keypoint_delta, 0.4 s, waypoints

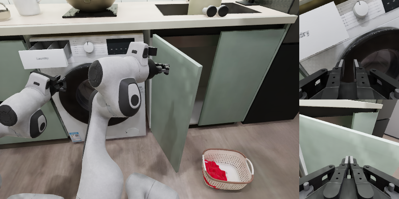R 63 326 623, 63 31 71, 77 -11 -63, 2. L -434 437 710, 6 19 98, 92 36 -12, 19. Camera 1157, 0 62 78, 100 0 0

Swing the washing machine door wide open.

R501555495456575479453574492 L561473520531572463517530500
